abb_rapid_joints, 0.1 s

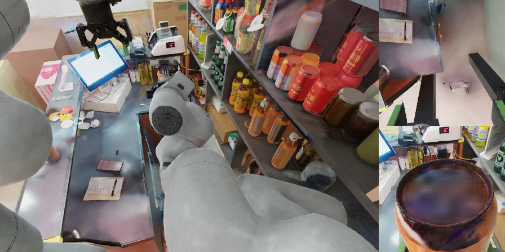R joints -33 -53 64 -160 4 184 46, 494 -79 680, 91 -15 -40, -14 -99 4, 65. L joints -17 2 -1 -83 -3 86 -10, 531 86 805, 1 -5 -100, -12 -99 5, 87. Camera -129 6 1144, 65 -18 -74, -26 -97 0
T_ROB_R: MoveAbsJ [-32.9,-53.0,64.2,-160.2,4.2,184.3,46.0], vmax, fine, tool0;
T_ROB_R: g_MoveTo 64.5;
T_ROB_L: MoveAbsJ [-16.5,2.1,-1.2,-83.1,-2.8,85.9,-10.5], vmax, fine, tool0;
T_ROB_L: g_MoveTo 86.8;

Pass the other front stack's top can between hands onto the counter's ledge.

T_ROB_R: MoveAbsJ [-36.4,-51.0,68.8,-156.2,4.9,187.3,48.0], vmax, fine, tool0;
T_ROB_R: g_MoveTo 44.6;
T_ROB_L: MoveAbsJ [-20.6,6.5,-4.5,-76.5,0.2,82.4,-19.0], vmax, fine, tool0;
T_ROB_L: g_MoveTo 87.2;
